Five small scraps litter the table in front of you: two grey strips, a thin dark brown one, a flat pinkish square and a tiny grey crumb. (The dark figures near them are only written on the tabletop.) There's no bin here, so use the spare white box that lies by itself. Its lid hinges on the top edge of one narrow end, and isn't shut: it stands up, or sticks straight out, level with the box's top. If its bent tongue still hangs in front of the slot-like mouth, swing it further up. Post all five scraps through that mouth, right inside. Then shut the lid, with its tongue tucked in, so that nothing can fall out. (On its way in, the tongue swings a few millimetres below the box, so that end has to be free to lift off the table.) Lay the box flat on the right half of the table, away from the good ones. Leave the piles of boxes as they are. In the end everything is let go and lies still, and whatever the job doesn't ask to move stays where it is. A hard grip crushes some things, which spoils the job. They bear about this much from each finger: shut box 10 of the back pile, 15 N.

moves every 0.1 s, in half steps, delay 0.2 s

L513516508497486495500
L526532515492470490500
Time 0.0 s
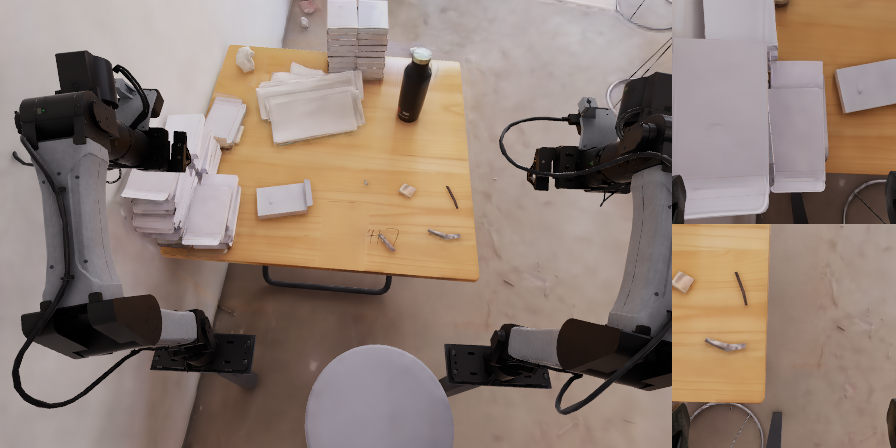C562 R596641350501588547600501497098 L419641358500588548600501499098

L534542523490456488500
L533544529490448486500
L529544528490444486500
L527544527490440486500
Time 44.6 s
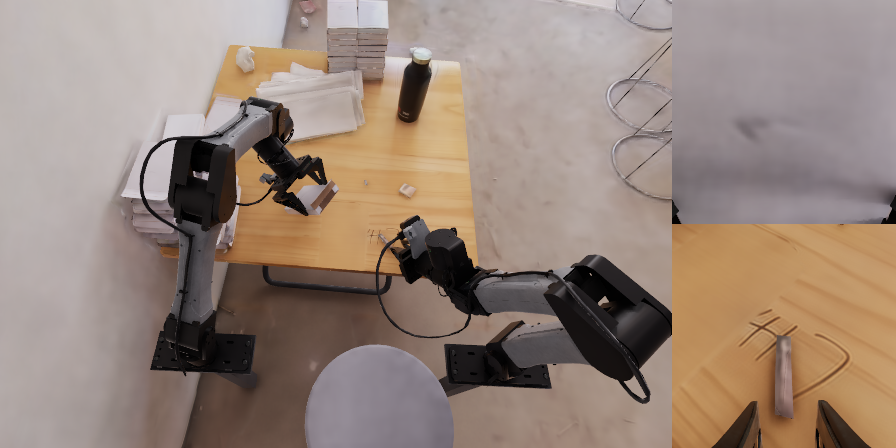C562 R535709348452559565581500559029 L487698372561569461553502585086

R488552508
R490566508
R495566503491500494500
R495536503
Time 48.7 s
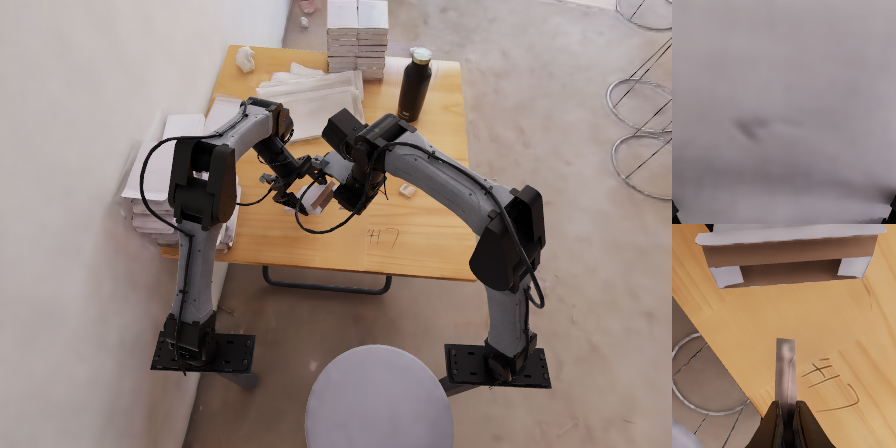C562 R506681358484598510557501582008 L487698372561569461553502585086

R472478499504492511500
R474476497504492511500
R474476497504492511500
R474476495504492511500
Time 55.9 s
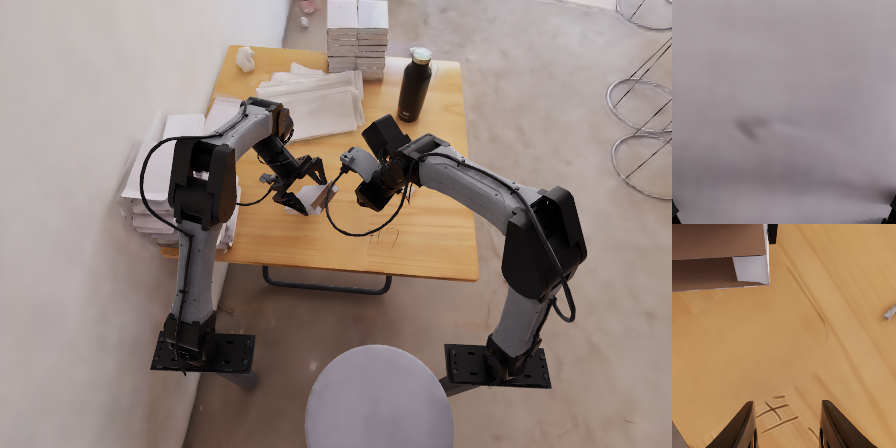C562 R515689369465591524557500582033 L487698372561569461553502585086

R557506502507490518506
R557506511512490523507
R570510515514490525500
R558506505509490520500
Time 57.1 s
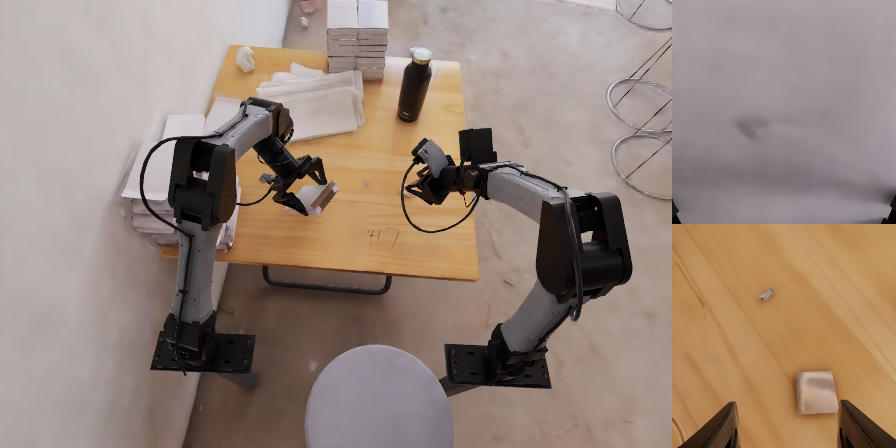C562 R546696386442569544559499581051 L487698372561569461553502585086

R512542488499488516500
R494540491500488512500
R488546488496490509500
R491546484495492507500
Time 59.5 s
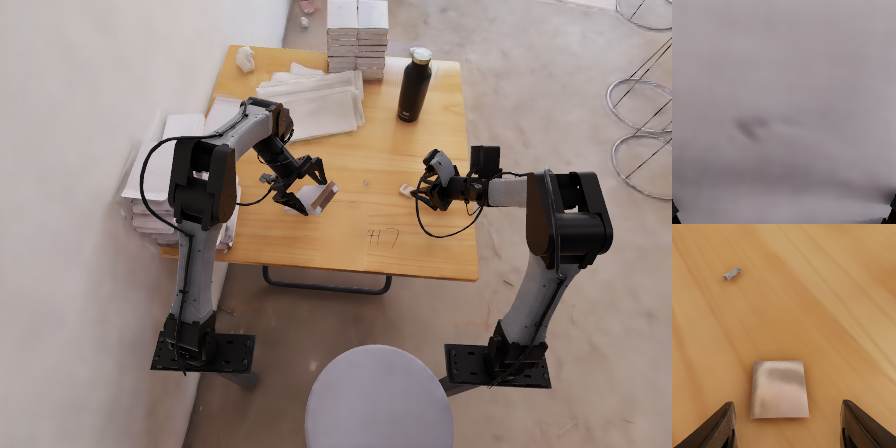C562 R551710392432559544556502583052 L487698372561569461553502585086

R494522501
R486544499
R482550501
R481542503
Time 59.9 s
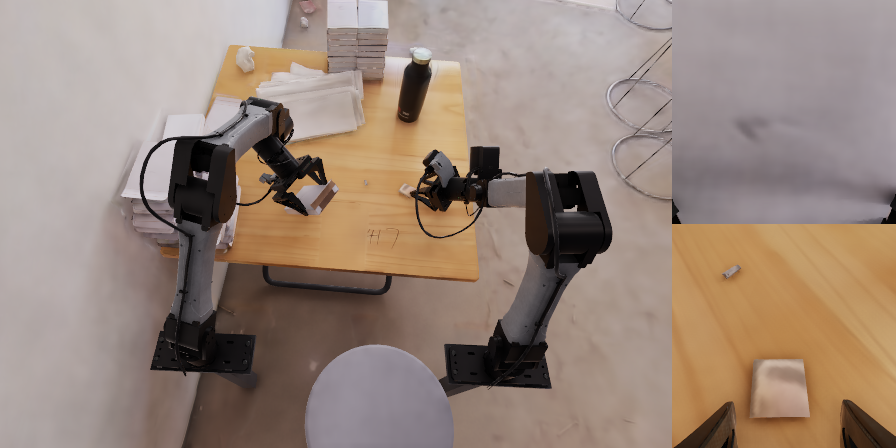C562 R550712392432559544555502583052 L487698372561569461553502585086

R488520510
R494514509
R499514508
R499514506
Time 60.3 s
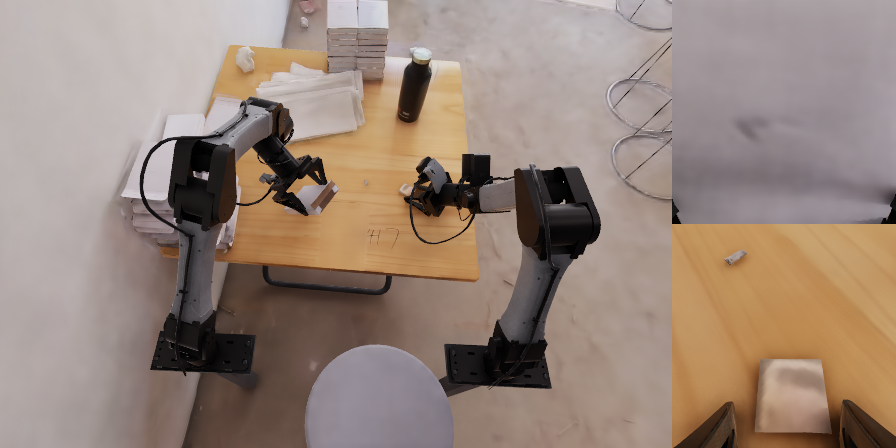C562 R547717392431558543554502584052 L487698372561569461553502585086

R499514506496504497500
R501514506496504497500
R501514506496504497500
R501514506496504497500
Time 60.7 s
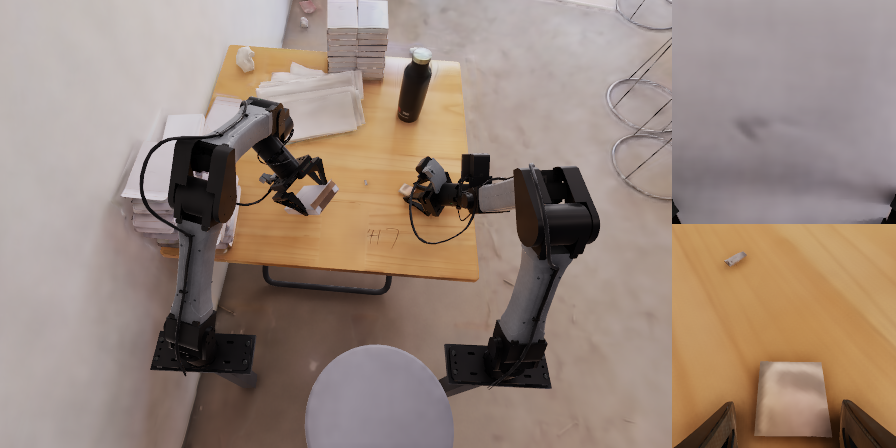C562 R547717392430557543554502584052 L487698372561569461553502585086

R501514504496504497477
R502514502496504497477
R502514498494504497489
R503512496494502497500
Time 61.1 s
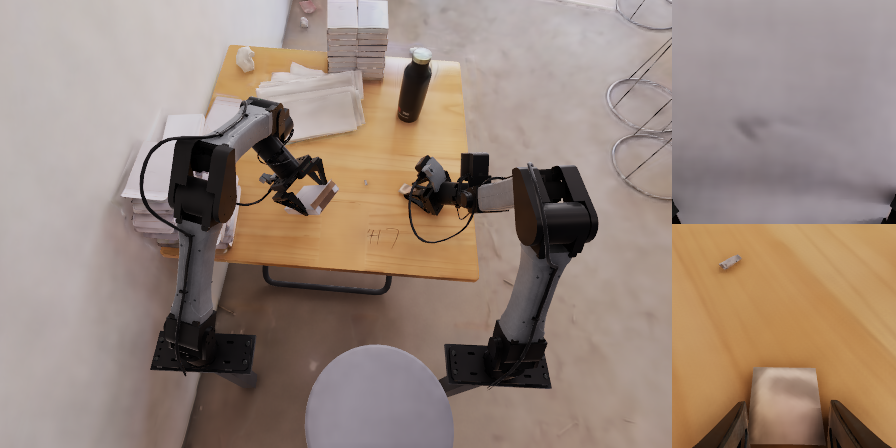C562 R547717393431557544554501584037 L487698372561569461553502585086

R501496496498502500500
R500478498
R478448478500502500506
R455418457
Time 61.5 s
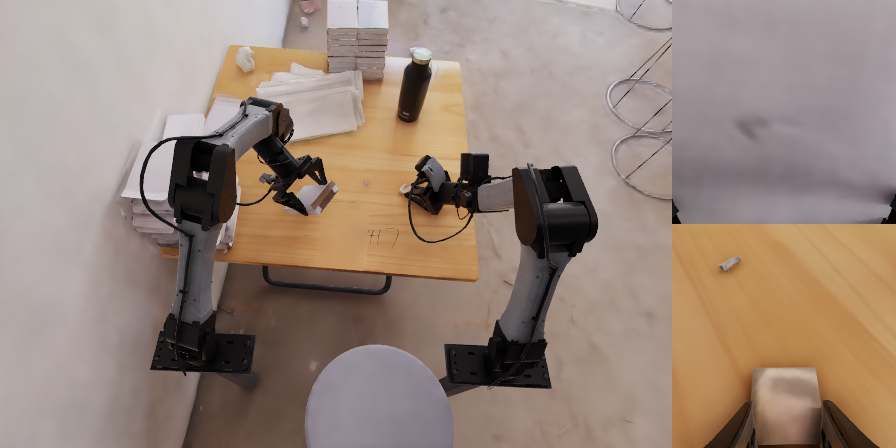C562 R547717393430557544554502584033 L487698372561569461553502585086

R437398444498500491500
R434380451499500484500
R433372465502500476500
R431372477503502470500
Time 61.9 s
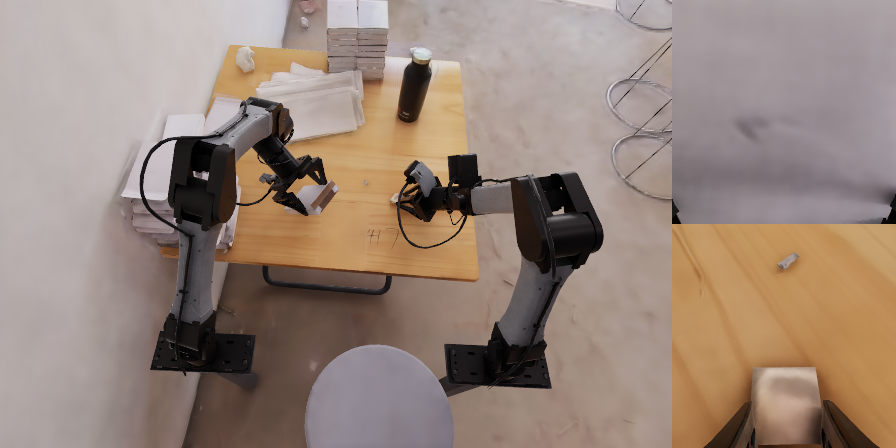C562 R539714382434566535554510584033 L487698372561569461553502585086

R429370489508502469500
R429368489508504469500
R429370489507504471500
R427370487507504473500
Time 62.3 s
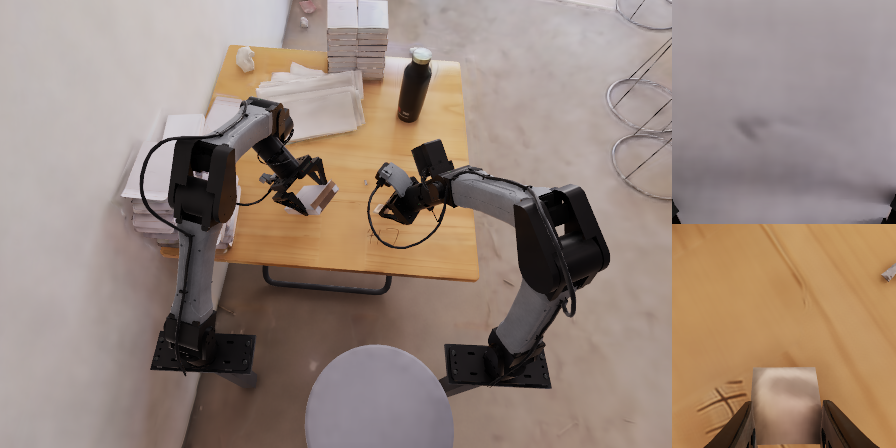C562 R528705371446581522552512585033 L487698372561569461553502585086

R425378486505504474500
R424394482499506473500
R434426496501506482500
R445446514507508493500
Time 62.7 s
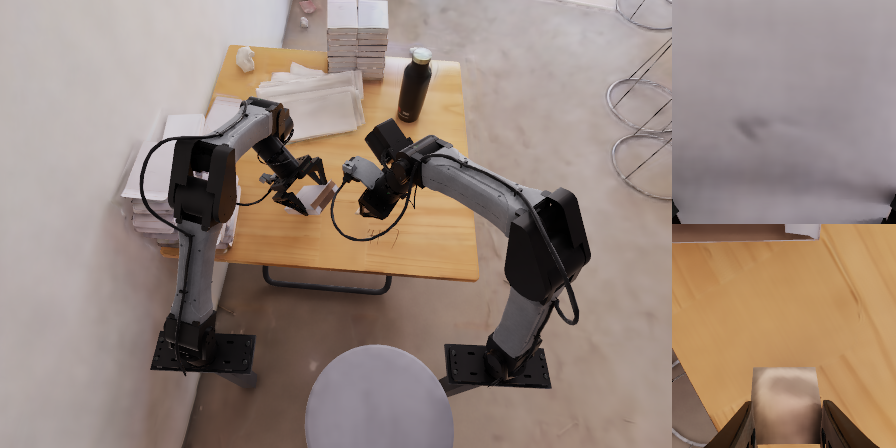C562 R514689361468594511551507586033 L487698372561569461553502585086

R463458522509508498500
R472460519508506501500
R470458517509502504500
R473458515509500506500
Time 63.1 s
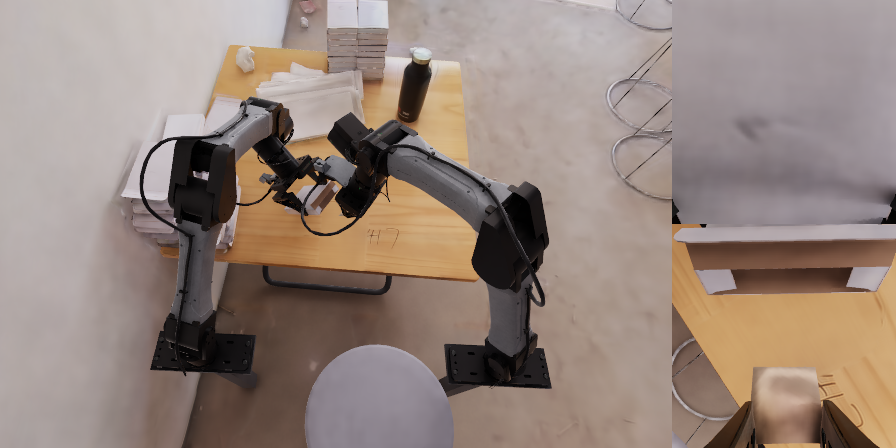C562 R506686359479598507553505585033 L487698372561569461553502585086

R475460514509500508500
R479464516509500508500
R480468519508500510500
R482468519508500510500
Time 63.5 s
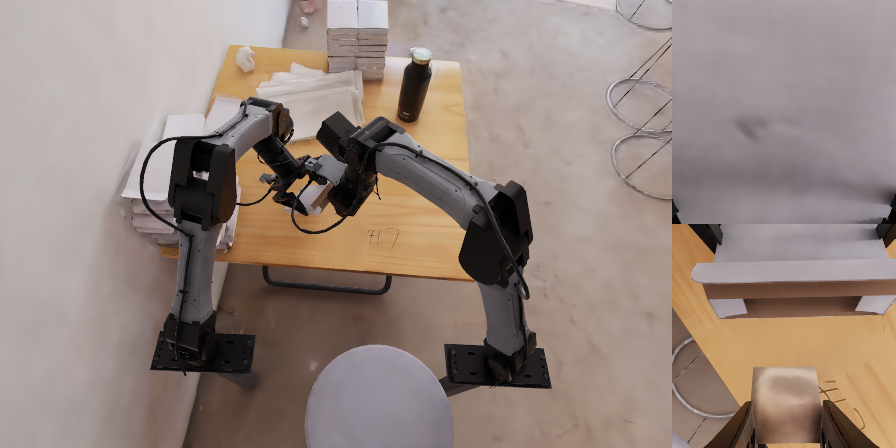C562 R502686360482598507554504584033 L487698372561569461553502585086

R487466516508500510500
R487462514510498510500
R490460512510498510500
R490460512510498512500
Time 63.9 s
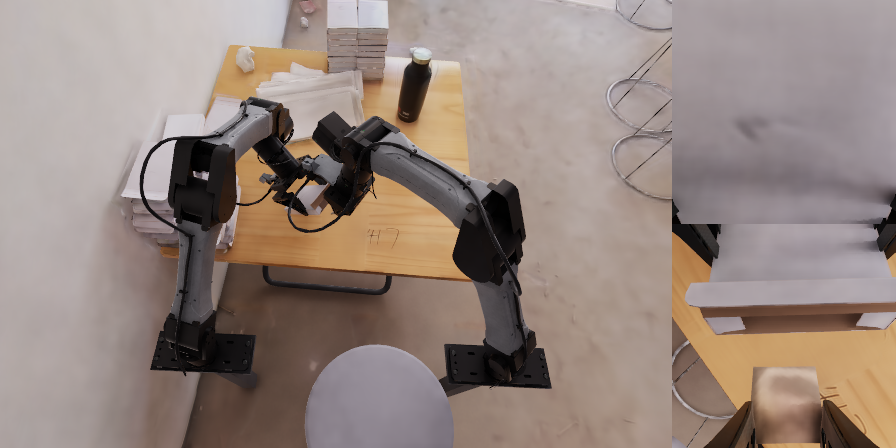C562 R501687360482598507554504584033 L487698372561569461553502585086

R490460512508498512500
R492460513508498512500
R492462511508498510500
R497472508507500507500
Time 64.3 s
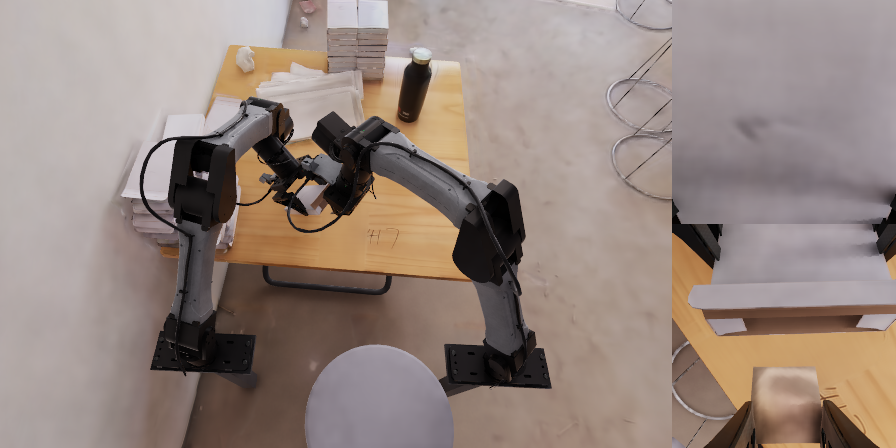C562 R501686361482598508554503584033 L487698372561569461553502585086

R499476506505500507500
R501478504505500505500
R502478502503500505500
R502482502
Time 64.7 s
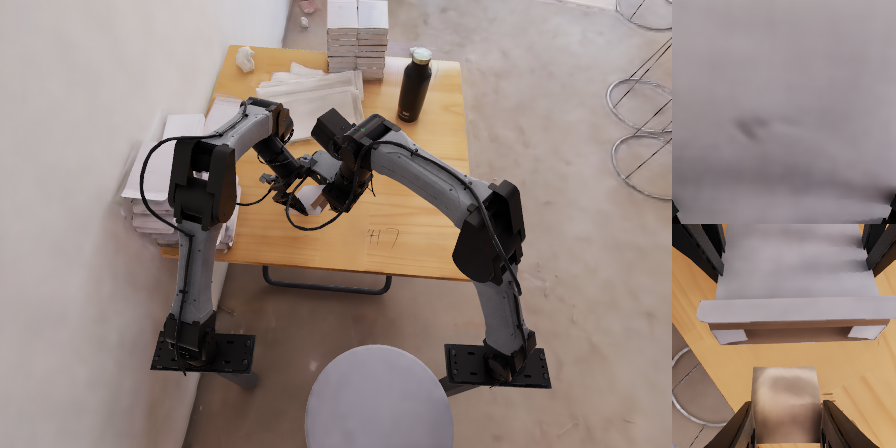C562 R500685362480598509554503584033 L487698372561569461553502585086

R502488502
hold
hold
hold
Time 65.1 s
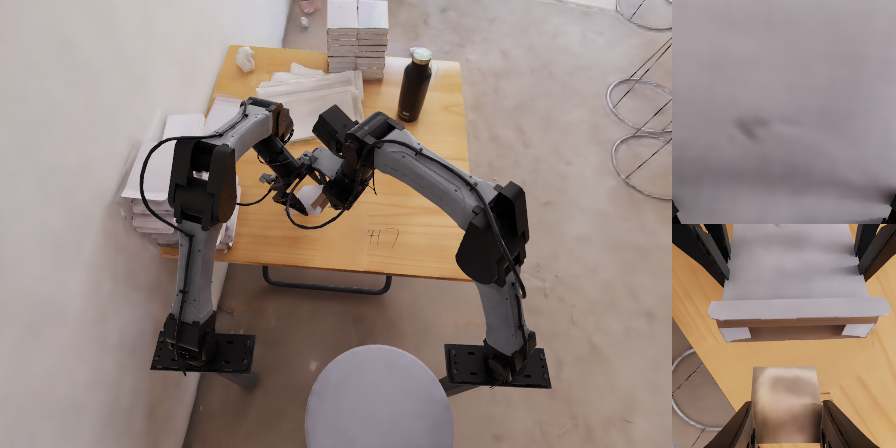C562 R500682362478597511554502584033 L487698372561569461553502585086

hold
R495506503
R490510508
R488514510
R486524512
R491534506495500495500
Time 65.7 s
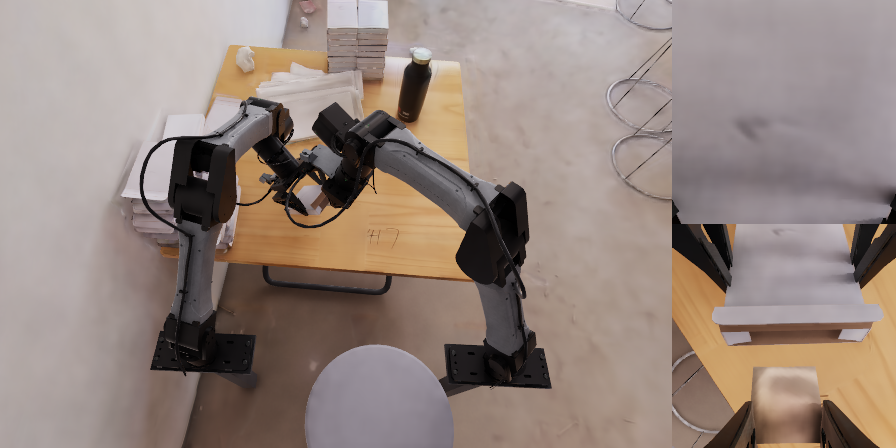C562 R499681363477597512553502585033 L487698372561569461553502585086

R493542503493500495500
R496546501491500492500
R496546501491500492500
R496546501491500492500
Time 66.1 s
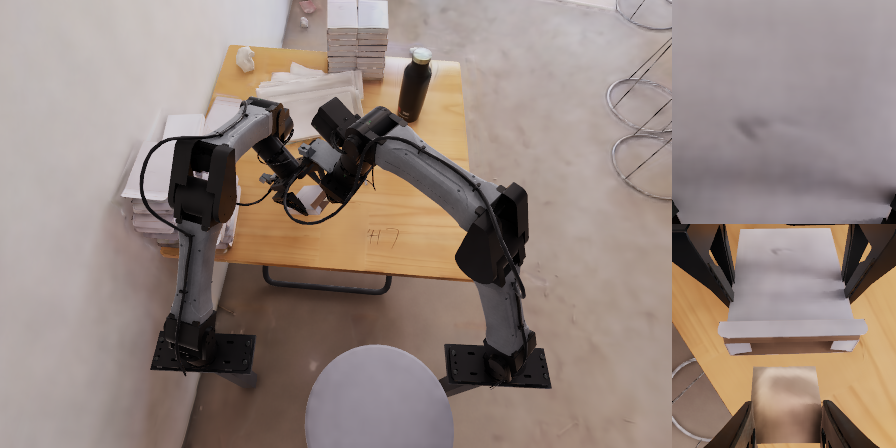C562 R498678364475596514553501585033 L487698372561569461553502585086

R496546499491500492500
R498538500493500495500
R496524501
R491516502
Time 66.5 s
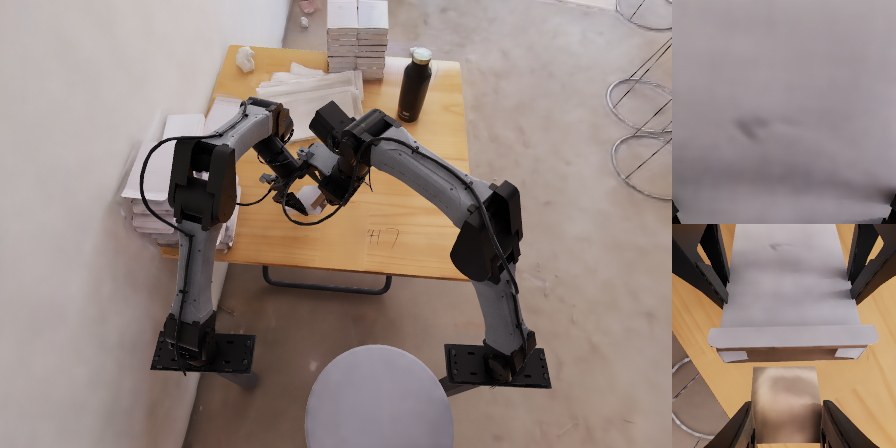C562 R497682364477597512553502585033 L487698372561569461553502585086

R489514504
R488514508
R491506506
R493500505
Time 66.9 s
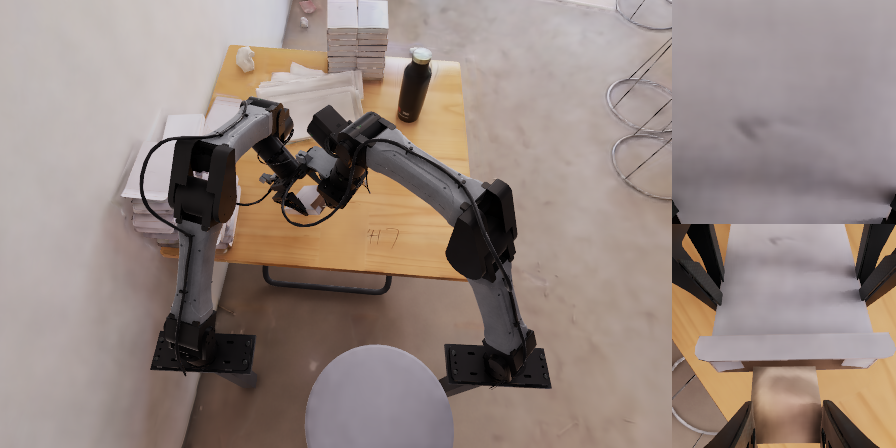C562 R497686364478597510553503585033 L487698372561569461553502585086

R495498503
R495498503
R495498503
R495498503
R497498504
hold
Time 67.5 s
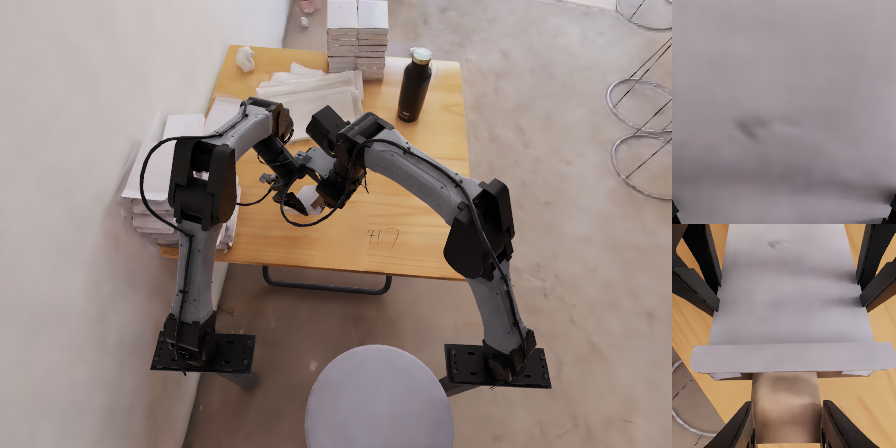C562 R496686365478597510553503585033 L487698372561569461553502585086

hold
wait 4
R493506503
R488514508
R489514506
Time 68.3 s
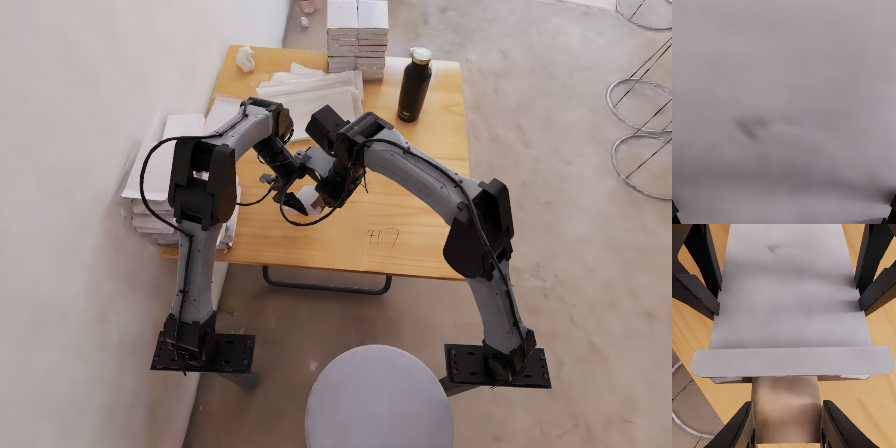C562 R496686365478597511553503585033 L487698372561569461553502585086

R494512501
R496502499
hold
R498498498500500500514
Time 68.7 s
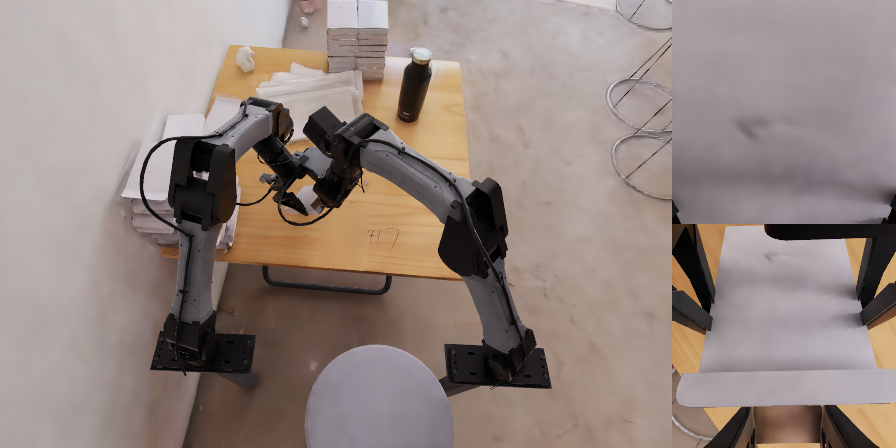C562 R494688367478597511554503584033 L487698372561569461553502585086

R501500496498500498514
R501502496498500498508
hold
R510494490
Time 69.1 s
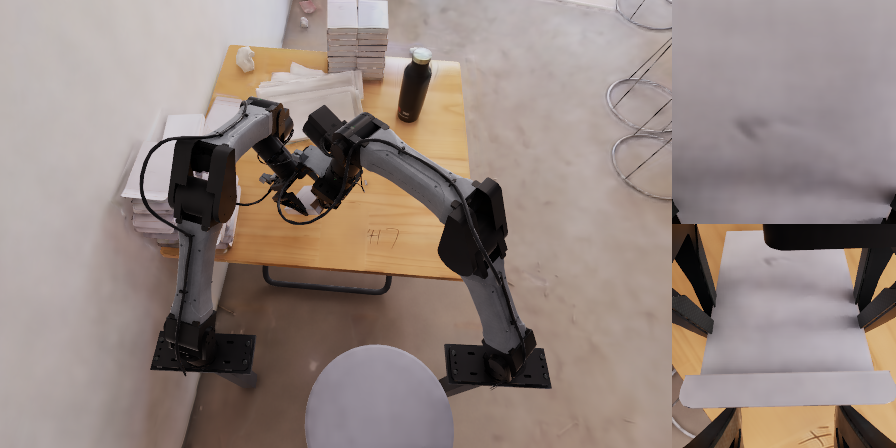C562 R494688367478597511554503584046 L487698372561569461553502585086

R521486486
R546478480504504501500
R573468477508510503500
R569462499518520511500
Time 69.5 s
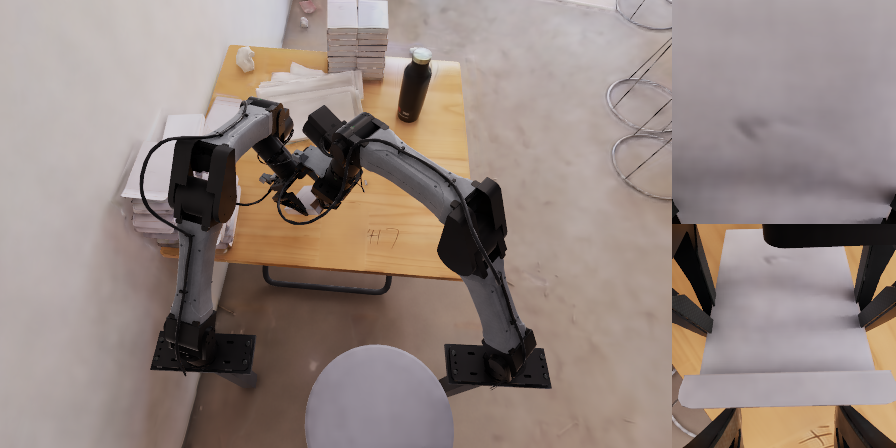C562 R495689366478597510554503584046 L487698372561569461553502585086

R561468523527532517500
R556494537528538515494
R558518537524542511494
R559524541523544508494
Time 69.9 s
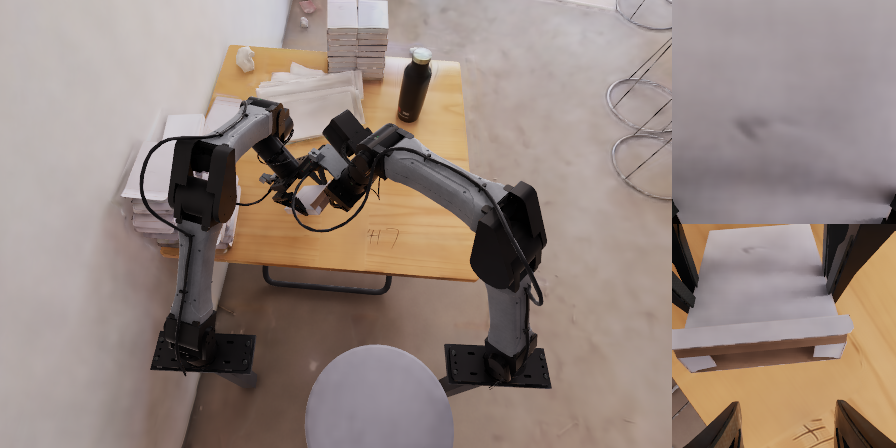C562 R500686367470593522561501580045 L487698372561569461553502585086

R561520542524546511500
R561514544526546511495
R563510544526546511500
R563512544526548511495
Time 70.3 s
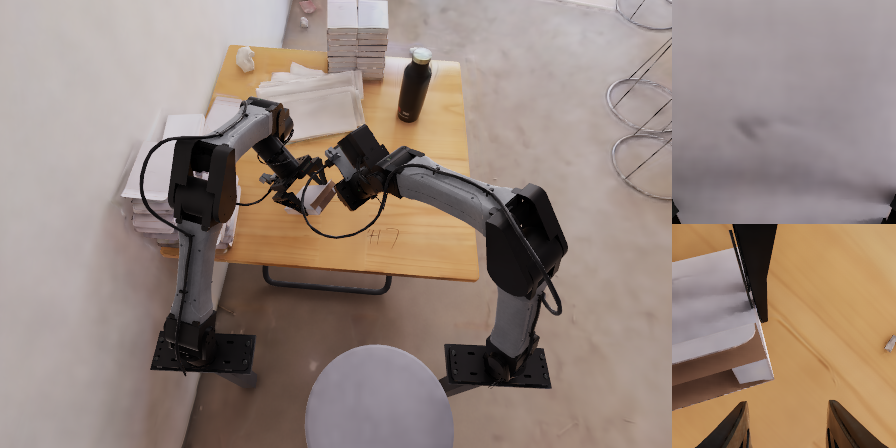C562 R504692375468586540575497566038 L487698372561569461553502585086

R565514545528548513500
R565514543528548513500
R567514543526548511500
R563520542524550511494
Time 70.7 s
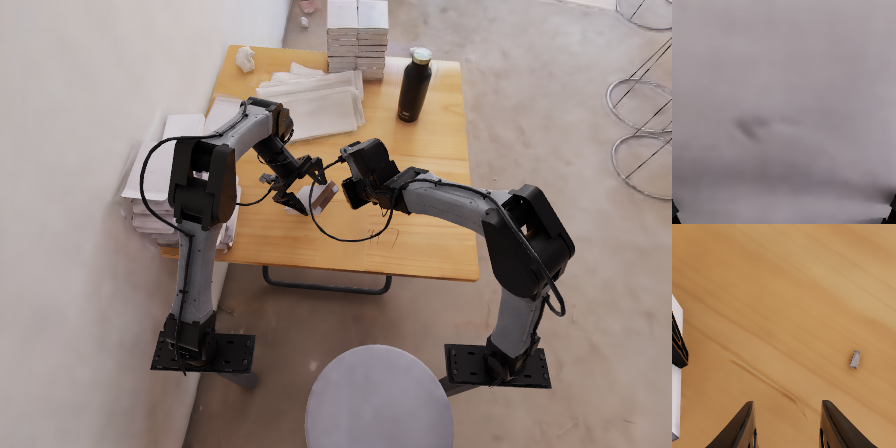C562 R509697383469574559587497549032 L487698372561569461553502585086

R562532540524550511494
R555556531512538502500
R552572518501528494500
R544562514497518493500
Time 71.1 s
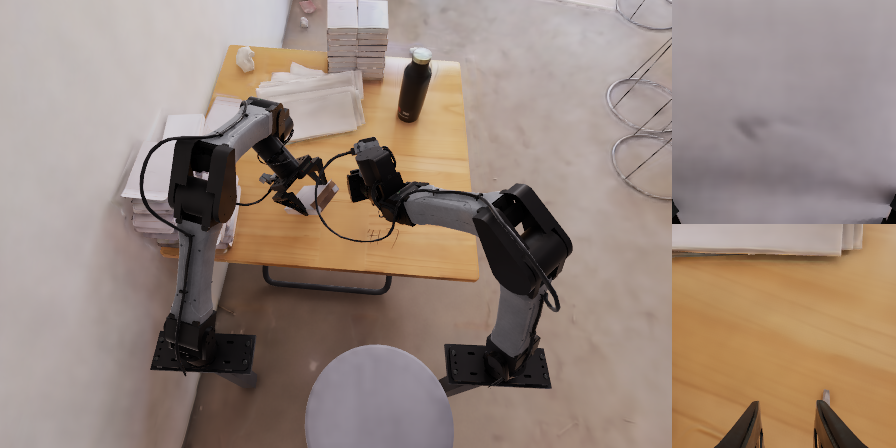C562 R512697391474559576595502531027 L487698372561569461553502585086

R537546511499514494500
R535538508499512494500
R531534506499510494500
R530532505499508494500
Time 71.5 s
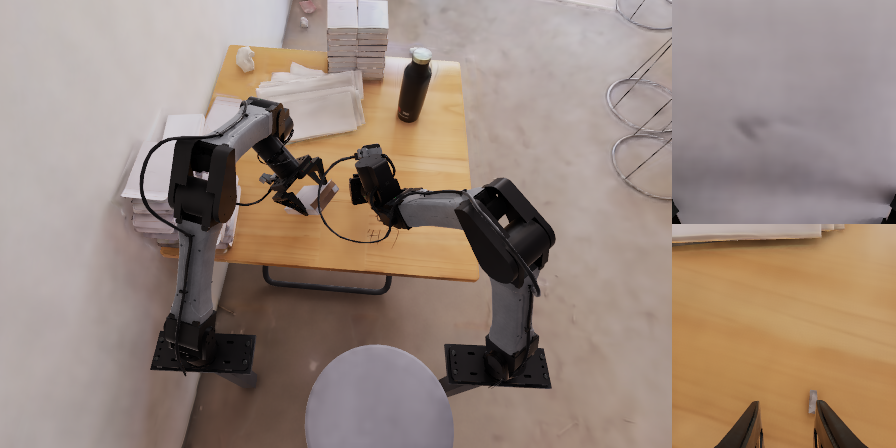C562 R514704395479559578597502525027 L487698372561569461553502585086

R530528505499508494500
R529528507499508494500
R527526507499508494500
R526520505501508494500
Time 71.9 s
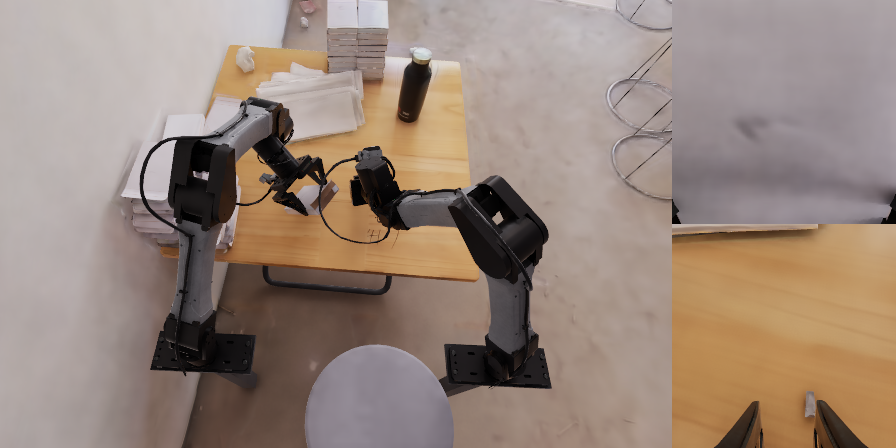C562 R515708396480559578597502523027 L487698372561569461553502585086

R522510502501506496500
R522506502501506496500
R522506500501506496500
R524506500501506496500
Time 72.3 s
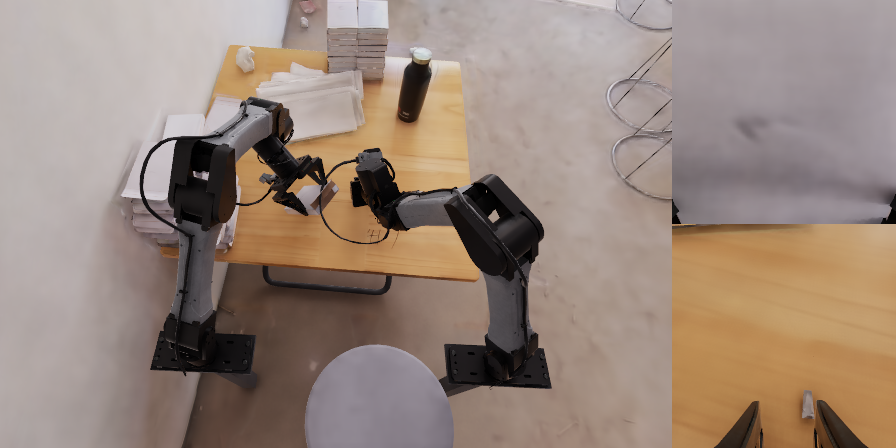C562 R515710396481559578597502523027 L487698372561569461553502585086

R524506500501506496500
R523508498499506494500
R517506497499504496500
R509504498
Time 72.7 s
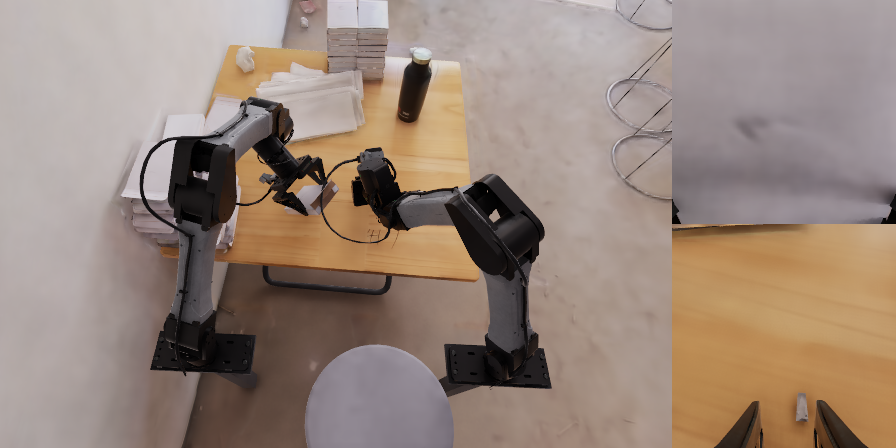C562 R516710397481559579597502522027 L487698372561569461553502585086

R507502497
hold
hold
hold
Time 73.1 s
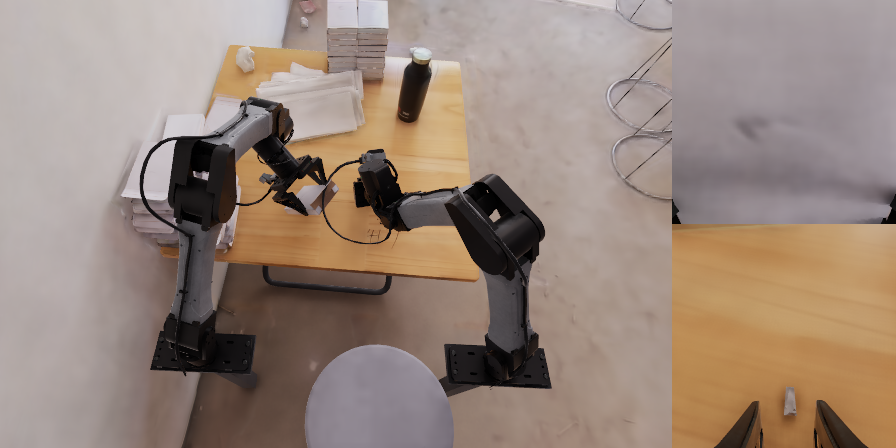C562 R518711396484560579598500520027 L487698372561569461553502585086

hold
hold
R498496500
R498496500
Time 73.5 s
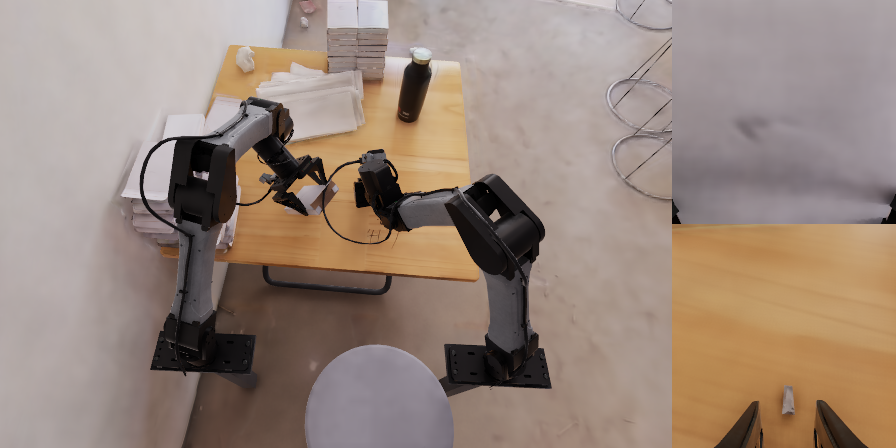C562 R518711396484560578598500520027 L487698372561569461553502585086

R498496500
R498496500
R497514504502502500500
R497534508
R496544511
R501560508
R501548508
R498530510
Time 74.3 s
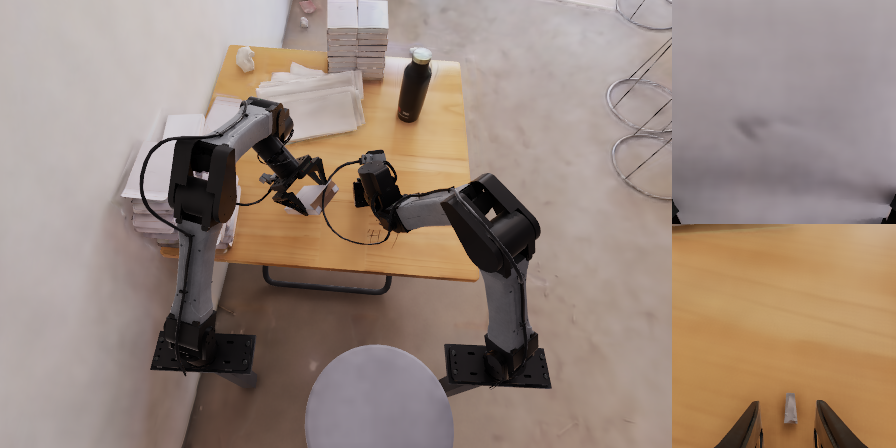C562 R518712398483558580598501520027 L487698372561569461553502585086

R494516509
R495514507
R495512507
R495512507
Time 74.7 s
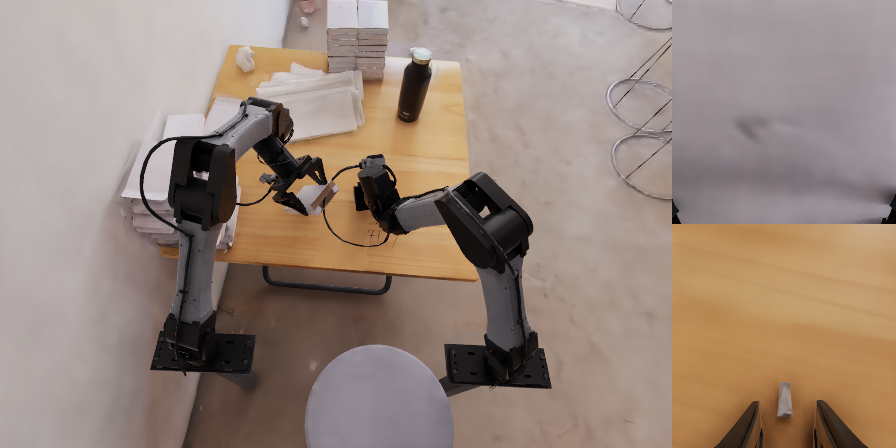C562 R518717398485559579598500519027 L487698372561569461553502585086

R495512507
R495510507
R495510505500500500479
R498510502500500500479
R500510498498500498493
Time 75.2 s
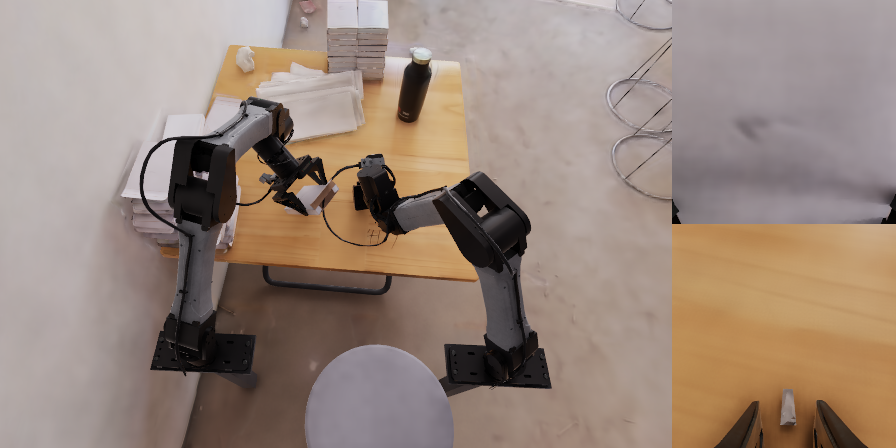C562 R518717399484558580598500519020 L487698372561569461553502585086

R501510496
R501492496502500498500
R501476496506500499500
R502442466506500499507
R504408436
R497392426500488498500
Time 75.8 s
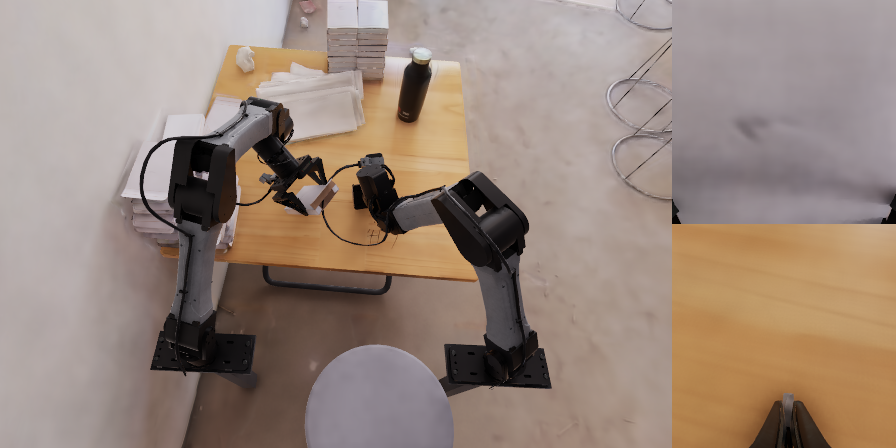C562 R518717399485558580598500519006 L487698372561569461553502585086

R477382437500474502500
R471394448496462501500
R466412443490452500500
R458420441488448500500
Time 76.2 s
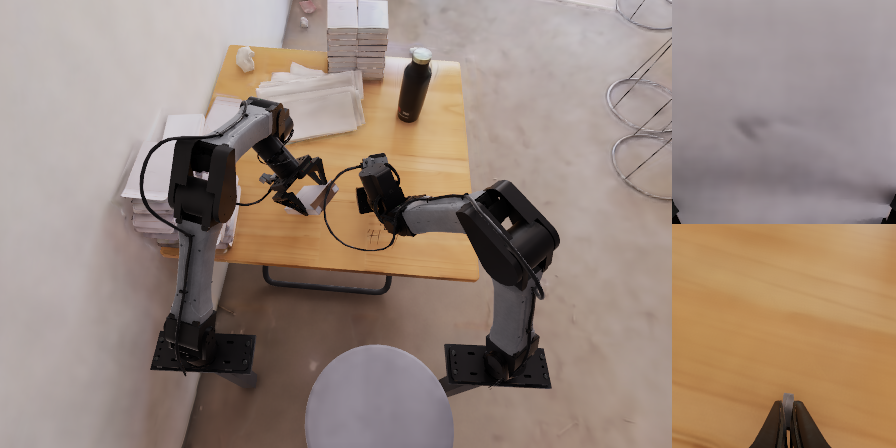C562 R520707389485563576597495524006 L487698372561569461553502585086

R453414447490446500500
R448400454493444505500
R442388459497444508500
R443384457496444509500
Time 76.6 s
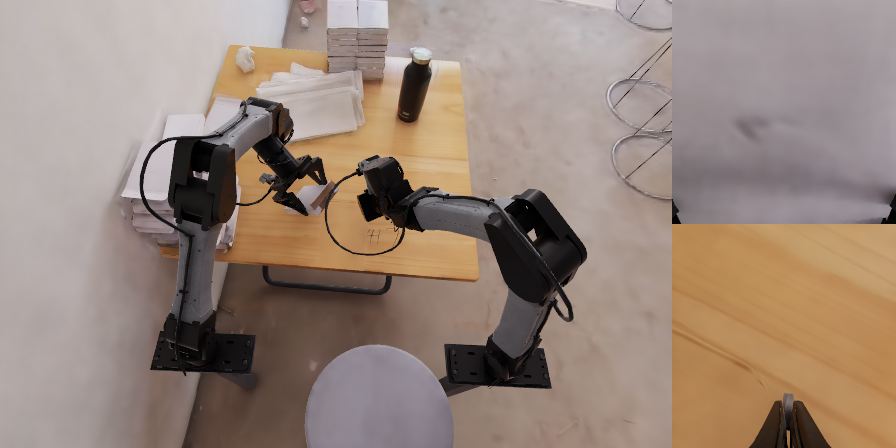C562 R518703379475576560589493545006 L487698372561569461553502585086

R445386455496444509500
R448390454496444509500
R448390452496444509500
R445404467500452512500
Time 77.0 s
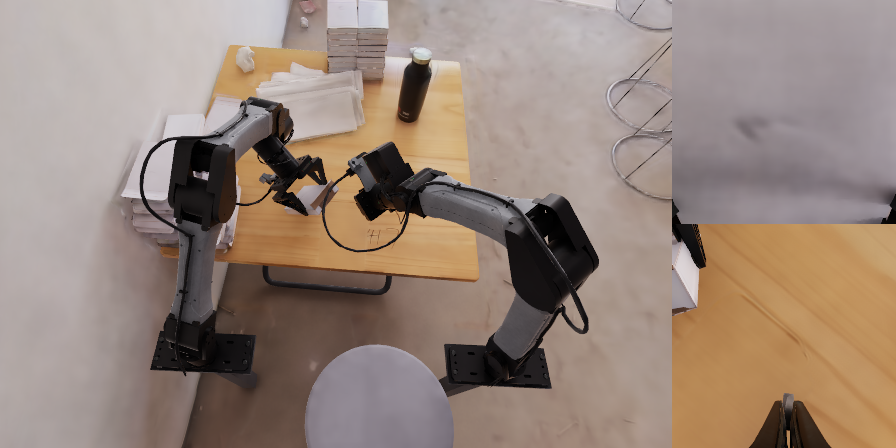C562 R514695372466584543576497565006 L487698372561569461553502585086

R442420481504462513500
R448444486504472513500
R452466485501476508500
R457478482499478506500
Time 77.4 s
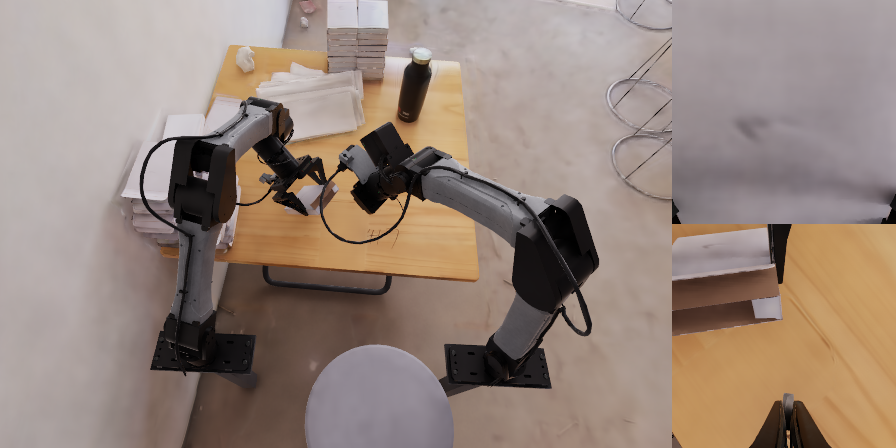C562 R509686369459585532562501578006 L487698372561569461553502585086

R462474485501482508500
R465472490504486511500
R465474493504490511500
R464476495504490509500
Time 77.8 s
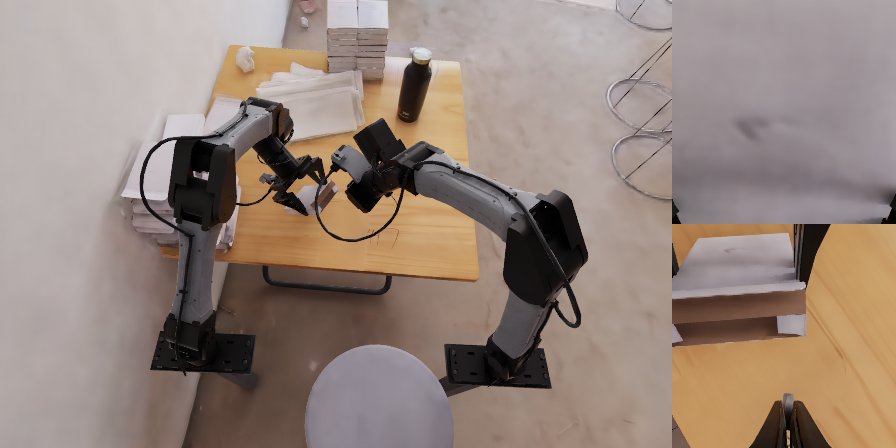C562 R506687368458586528558502582006 L487698372561569461553502585086

R467474494504492509500
R471470493504492511500
R475466493506492511500
R475466493506492511500
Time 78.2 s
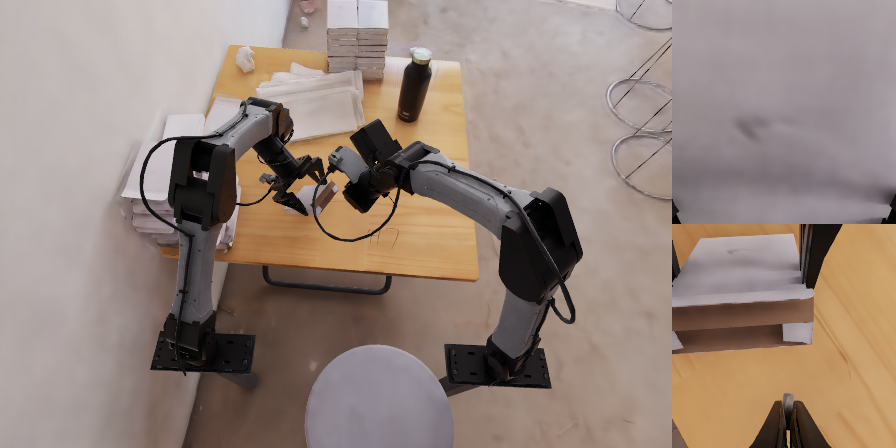C562 R505688368458587527557502582006 L487698372561569461553502585086

R475466493506492511500
R475468493504492511500
R479470492504494509500
R487474495505496507500
R494482497
